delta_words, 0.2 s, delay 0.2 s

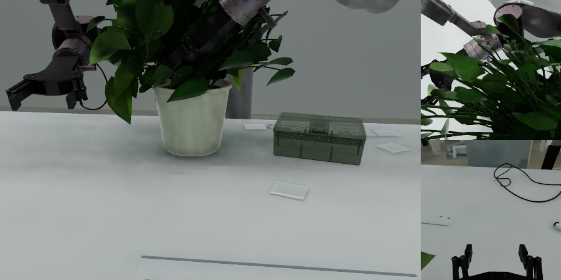R -238 112 502, 6 27 -96, -100 2 -6, 71. L -61 83 608, -68 68 27, 39 3 92, 45. Camera 245, 0 32 95, 100 -1 0

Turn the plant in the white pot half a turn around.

L left 6 down 15 away 1 tipaway 1 cw 6 tipright 2 close 1
